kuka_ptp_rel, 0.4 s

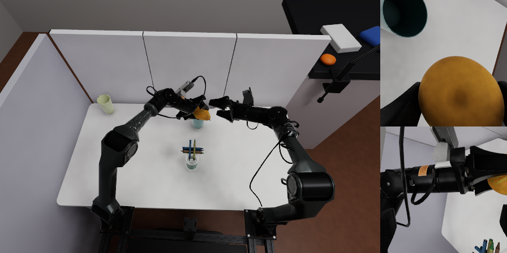R joints 3 87 -66 78 59 -31, 366 -95 355, 37 88 -30, 19 -39 -90, 99. L joints -27 120 -108 -36 52 -27, 435 -38 227, 20 -65 -73, 21 -70 68, 69. Camera -115 -3 1005, 52 1 -86, 3 -100 1

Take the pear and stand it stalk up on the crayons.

R: PTP_REL {A1 0.91, A2 1.19, A3 -1.04, A4 2.29, A5 0.49, A6 -0.47}
R: GRIP(99.7)
L: PTP_REL {A1 1.71, A2 -3.96, A3 5.72, A4 -9.54, A5 -0.39, A6 -7.43}
L: GRIP(63.8)
